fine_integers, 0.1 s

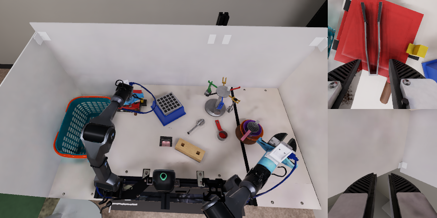R 194 -489 376, 70 -71 1, 71 70 -7, 20. L 437 256 230, 32 11 -94, 31 -95 -1, 45. Camera -89 29 1077, 50 3 -86, 4 -100 -1
19362,-48904,37605,5676,14993,-6688,2018,43743,25583,22996,-29987,-4785,-5170,4490

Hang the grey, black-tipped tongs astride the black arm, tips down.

19363,-48909,37608,5686,15001,-6696,2068,43919,25903,22876,-30019,-4942,-5184,56
